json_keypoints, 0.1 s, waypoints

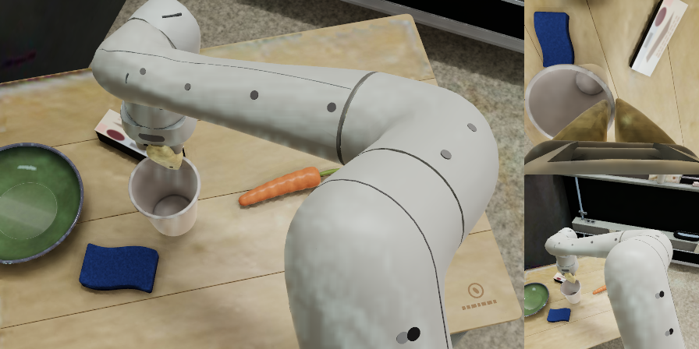R 590 197 164, 1 0 -100, 100 -1 1, 9. Camera 155 23 1071, 42 4 -91, 9 -100 0
{"arm": {"points": [589.5, 196.6, 283.6, 575.8, 197.4, 163.5, 604.9, 197.0, 163.7]}}

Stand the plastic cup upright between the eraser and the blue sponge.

{"arm": {"points": [612.9, 262.6, 266.7, 602.8, 262.5, 146.7, 622.8, 262.2, 146.7]}}
